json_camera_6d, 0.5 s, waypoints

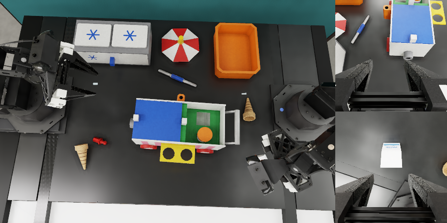R 297 140 658, -2 26 97, -38 -90 23, 56. L -192 -73 596, 81 18 56, -3 97 -26, 49. Camera 791, 1 -26 -97
{"right": {"position": [0.297, 0.140, 0.658], "rotation": [-0.925, 0.363, -0.115, -0.380, -0.895, 0.233], "gripper": 0.056}, "left": {"position": [-0.192, -0.073, 0.596], "rotation": [0.587, -0.191, -0.787, -0.032, 0.966, -0.258], "gripper": 0.049}}

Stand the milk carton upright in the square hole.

{"right": {"position": [0.295, 0.156, 0.713], "rotation": [-0.924, 0.365, -0.117, -0.383, -0.894, 0.232], "gripper": 0.056}, "left": {"position": [-0.192, -0.073, 0.596], "rotation": [0.588, -0.191, -0.786, -0.032, 0.966, -0.258], "gripper": 0.050}}
